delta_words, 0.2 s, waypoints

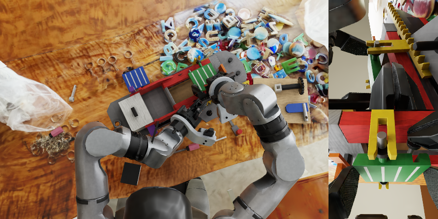R 112 726 245, -25 83 50, -90 0 -44, 68. L 112 743 198, 63 26 73, -14 96 -23, 0. Camera 846, 0 97 23, 100 0 0

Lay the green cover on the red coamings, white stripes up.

R right 0 close 41 L right 0 tipaway 0
